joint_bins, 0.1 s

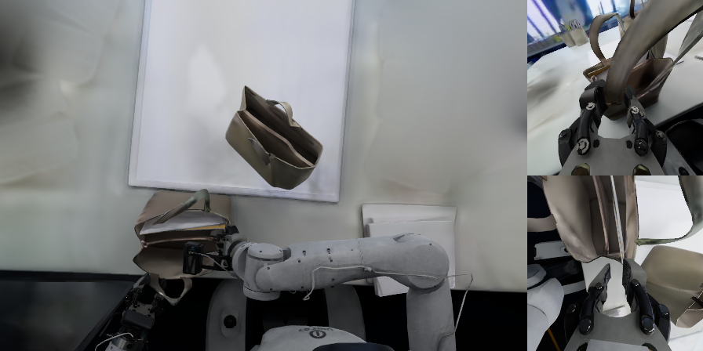R joints 16 -95 -2 -92 -4 12 66, 319 210 294, 22 42 -88, 98 -8 20, 20. L joints 154 -75 -131 -123 79 -35 37, 218 375 251, 92 -38 -9, -39 -89 -24, 30. Camera 394 149 1598, 6 -4 -100, -1 -100 4

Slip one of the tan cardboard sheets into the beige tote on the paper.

128 127 128 128 128 127 128 42 128 128 128 128 128 128 128 0
